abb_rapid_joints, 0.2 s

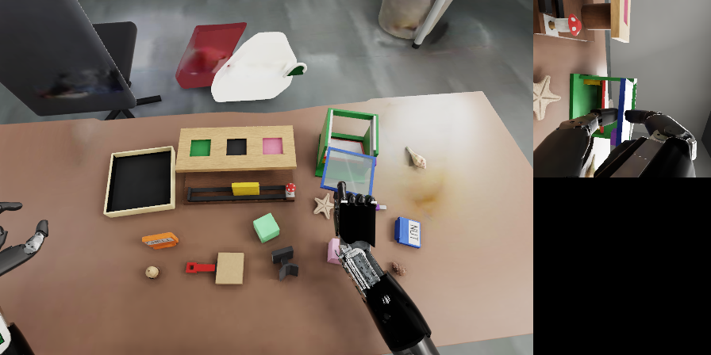R joints -12 -16 14 -109 86 32 -21, 377 -215 118, 98 -4 -17, 17 1 99, 6, tips 15 36 144, 1 62 141, -6 34 79, -21 38 75, -39 42 75. L joints -12 26 38 -116 -24 13 -30, 348 380 203, 82 -39 -42, 56 69 46, 39, tips -45 13 140, -33 75 137, -20 31 71, -5 35 68, 12 40 69. Camera 134 -23 667, 46 -6 -89, -12 -99 0
T_ROB_R: MoveAbsJ [-11.8,-15.7,13.6,-108.6,85.7,32.0,-20.9], vmax, fine, tool0;
T_ROB_R: g_MoveTo 5.7;
T_ROB_R: Set_thumb [15.0,35.6,144.4];
T_ROB_R: Set_index [0.9,62.1,141.3];
T_ROB_R: Set_middle [-6.2,33.8,78.6];
T_ROB_R: Set_ring [-21.4,38.1,74.9];
T_ROB_R: Set_little [-38.7,42.2,75.1];
T_ROB_L: MoveAbsJ [-11.9,25.9,37.9,-116.0,-23.5,12.8,-30.1], vmax, fine, tool0;
T_ROB_L: g_MoveTo 39.1;
T_ROB_L: Set_thumb [-45.4,13.3,140.5];
T_ROB_L: Set_index [-33.2,74.8,136.8];
T_ROB_L: Set_middle [-20.2,31.1,71.3];
T_ROB_L: Set_ring [-4.8,34.9,68.0];
T_ROB_L: Set_little [12.2,39.6,69.2];

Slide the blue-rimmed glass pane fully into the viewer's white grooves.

T_ROB_R: MoveAbsJ [-12.6,-16.8,12.3,-107.0,83.0,28.9,-22.4], vmax, fine, tool0;
T_ROB_R: g_MoveTo 0.0;
T_ROB_R: Set_thumb [14.9,34.9,144.7];
T_ROB_R: Set_index [0.9,62.2,141.3];
T_ROB_L: g_MoveTo 37.9;
T_ROB_L: Set_thumb [-45.4,12.5,140.6];
T_ROB_L: Set_index [-33.3,75.7,136.9];
T_ROB_L: Set_little [12.1,39.6,69.1];
